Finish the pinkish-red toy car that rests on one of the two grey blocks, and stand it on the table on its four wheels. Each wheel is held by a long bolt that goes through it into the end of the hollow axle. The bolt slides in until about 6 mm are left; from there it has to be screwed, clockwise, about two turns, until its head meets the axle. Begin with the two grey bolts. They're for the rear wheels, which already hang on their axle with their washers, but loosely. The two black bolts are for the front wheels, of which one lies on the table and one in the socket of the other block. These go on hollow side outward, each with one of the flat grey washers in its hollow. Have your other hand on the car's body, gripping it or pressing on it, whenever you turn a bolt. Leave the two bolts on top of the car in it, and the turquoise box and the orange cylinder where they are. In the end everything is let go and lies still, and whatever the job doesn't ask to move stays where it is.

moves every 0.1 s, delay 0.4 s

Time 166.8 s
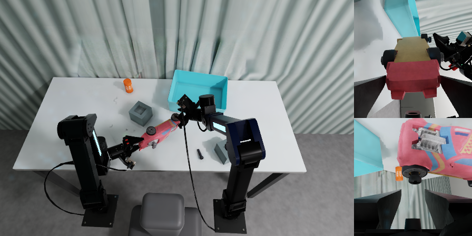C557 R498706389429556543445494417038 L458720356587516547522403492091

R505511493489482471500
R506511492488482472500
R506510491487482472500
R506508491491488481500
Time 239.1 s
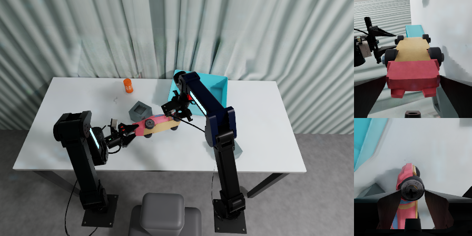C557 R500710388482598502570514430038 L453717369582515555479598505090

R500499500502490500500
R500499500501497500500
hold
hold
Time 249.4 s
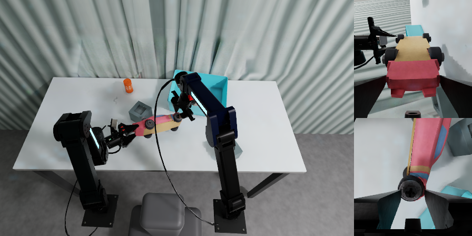C557 R500711387480598501450489586038 L453717369582515555479598504090

hold
hold
hold
R506484499503499499516
R512468499505499500516
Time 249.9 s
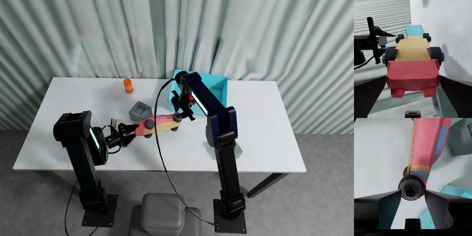C557 R501710387480598501450489586038 L453717369582515555479598504090

R523457497511499500509 L501498501501500502490
R531458496516499500500 L502496501502500503490
R537463493521499499500 L504493502506501508490
R540465492525499499500 L505491503508501512490
R541470487528499498500 L507488504511503516490
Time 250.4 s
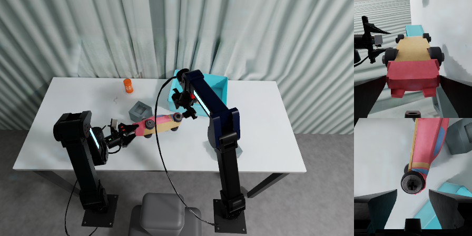C557 R503703386480598505449486585053 L453717369582515555479598505090

R541473484529499496500 L508488504512504518490
R540480480529500495500 L508488504511505519490
R540483478529501494500 L508488504511505519490
R539490475529502493500 L507488504510506520490
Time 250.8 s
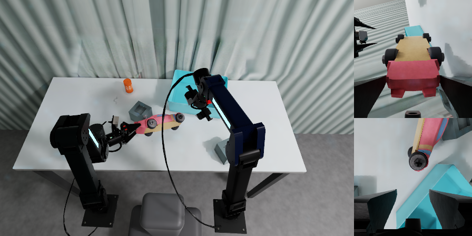C557 R518691380481594528449466579053 L455712370582518554469594515090

R538493474529502492500 L507488503510506520490
R523493486520501494500 L507488503508507520490
R508491500511499497500 L507488503507508521490
R499492505505498499500 L508487503507510522490
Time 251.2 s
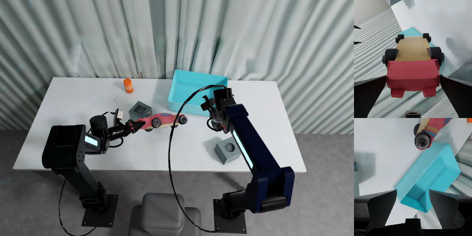C557 R534686370487581557447446565053 L459706371581529552451581532090

R499495503503499500500 L508487502507511523490
R498495503 L510489502508514524490
R498495503 L511490503509517526490
R499496502 L513495504512521525490
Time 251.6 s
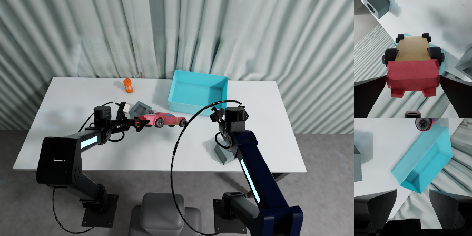C557 R542685364493569572445437555053 L462701373576544548436562545090

R499497501 L513501504514525525490
L512510503515525521490
L510514503516524517490
L503520501513519510490
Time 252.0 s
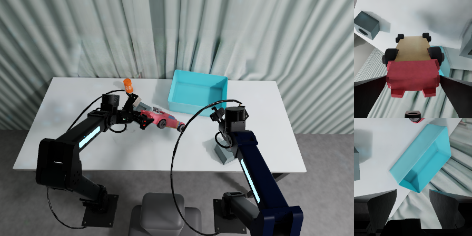C557 R542685364493568573444436553053 L466696375569561540432535564090

L497522500511515505490
L490524497508509500490
L485526495505505497490
L478531491502501497490
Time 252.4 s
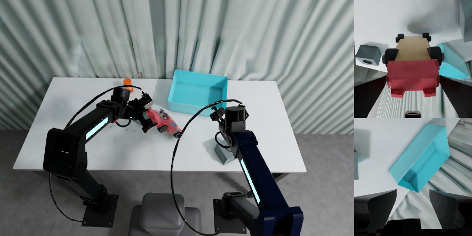C557 R542684365492567573444436553053 L470700376563571531450507586090

L474535489500500498490
L473539488499499499490
L474540489499498499490
L477539489499498499490
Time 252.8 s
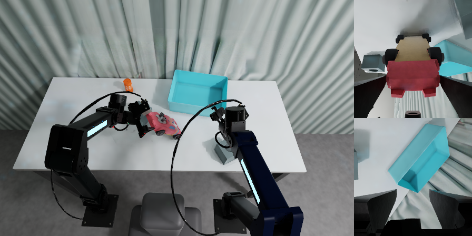C557 R542684365492567574444436553053 L467707375570564532461497592090

L479539490499499499490
L482538491498499499490
L484536491498499499490
L488533492498499500490
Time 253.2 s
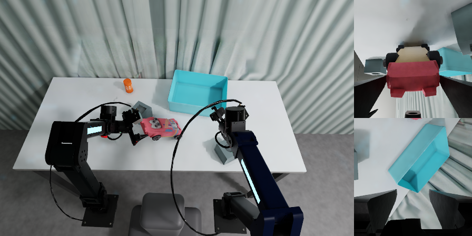C557 R542684365492567574444436553053 L459718372574558534461496592090

L490531492498499500490
L492529493497499500490
L493528493497499499490
L494526494497499500490
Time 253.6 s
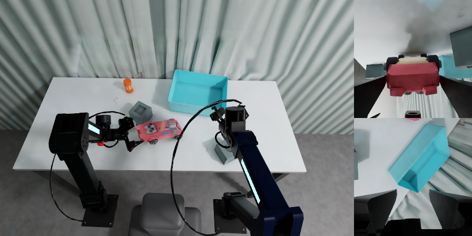C557 R542684365492567574444436553053 L454729370577553536461495592090

L495524494497499500490
L496519494497499501490
L497515494496499501490
L498511495496499501490
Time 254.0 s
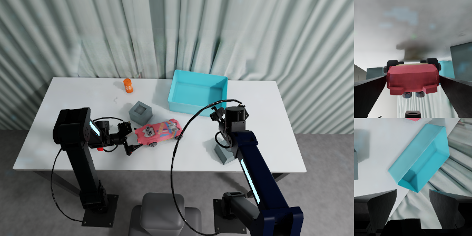C557 R542684365492567574444436553053 L452737369579549537461495592089

L498509495496499501490
L498508495495499502490
L498507494495499502490
L498507494495499502490
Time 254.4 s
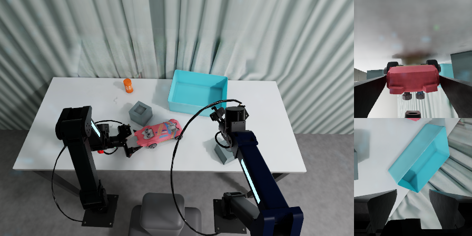C557 R542684365492567574444436553053 L451741369580548537461494592089

L498508494495499502490
L498507495496499502490
L498505496497499501490
L499504497497499501490
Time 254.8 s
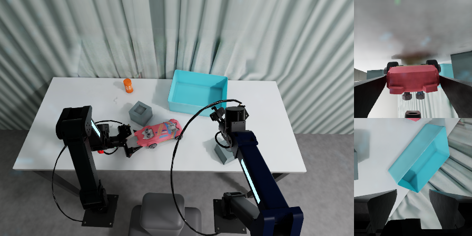C557 R542684365492567574444436553053 L451741369580548537461494592089

L499503498
hold
hold
hold
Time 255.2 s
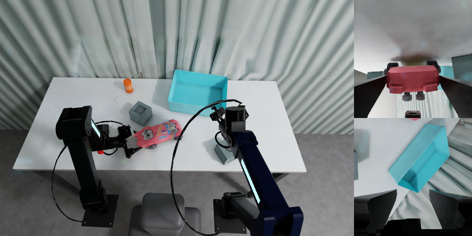C557 R542684365492567574444436553053 L451743368579549536461495592089

hold
L501500500500500499514
L501499500500500499508
L501499500500500499507
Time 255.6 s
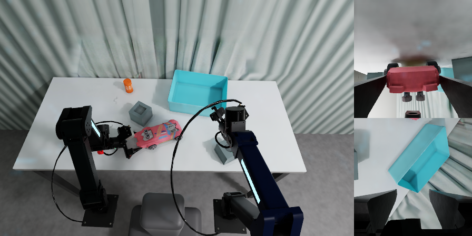C557 R542684365492567574444436553053 L450743368578550536460496592089

L500497502
L500498502
L500498501
L500498501
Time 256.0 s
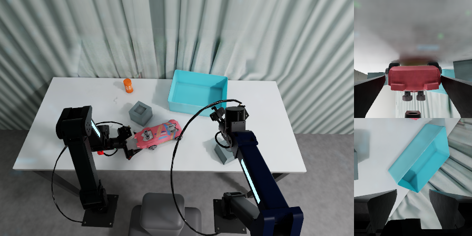C557 R542684365492567574444436553053 L451744367578551535460498592096

L493494498
L486490495
L481484492
L481481489
